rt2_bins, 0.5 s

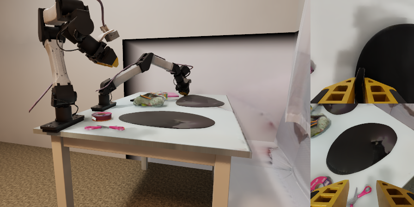R 229 -185 251, 53 61 -59, 75 -66 -1, 34. L 435 658 32, 29 53 -80, 91 -42 5, 10. Camera 551 -893 243, -22 96 -18, 98 22 0

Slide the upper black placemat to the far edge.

0 128 128 128 128 128 128 161 128 139 127 127 127 130 255
